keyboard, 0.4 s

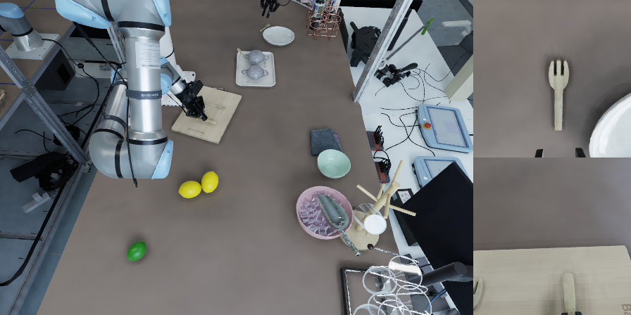R -144 955 891, 54 81 -21, -37 0 -93, 10. L 193 912 1742, -30 87 -38, 78 0 -62, 32. Camera 1003, 1 82 57, 100 -1 0

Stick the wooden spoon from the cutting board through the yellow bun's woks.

R> d42 r28 w88 i2 q3 j15 x10 L> x1
